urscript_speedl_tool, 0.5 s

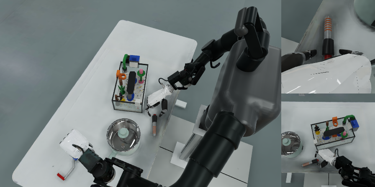R 76 970 439, -4 67 -74, -100 0 5, 43, tips -30 93 192, -31 168 206, -32 117 142, -51 122 141, -69 129 139. L -241 800 259, -9 90 42, -76 -34 56, 27, tips 12 99 199, 12 158 209, 20 115 147, 38 118 146, 56 125 146. Camera 1002, 0 86 51, 100 0 0

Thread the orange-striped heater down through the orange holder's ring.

speedl(in_tool([-0.005, 0.001, 0.011, 0.00, 0.00, 0.00]), a=5) # right
rq_move(151) # right
set_thumb([0.000, 0.000, 0.000]) # right
set_index([0.000, 0.000, 0.000]) # right
set_middle([0.000, 0.000, 0.000]) # right
set_ring([0.000, 0.000, 0.000]) # right
set_little([0.000, 0.000, 0.000]) # right
speedl(in_tool([0.000, 0.000, 0.000, 0.00, 0.00, 0.00]), a=5) # left
rq_move(175) # left
set_thumb([0.000, 0.000, 0.000]) # left
set_index([0.000, 0.000, 0.000]) # left
set_middle([0.000, 0.000, 0.000]) # left
set_ring([0.000, 0.000, 0.000]) # left
set_little([0.000, 0.000, 0.000]) # left
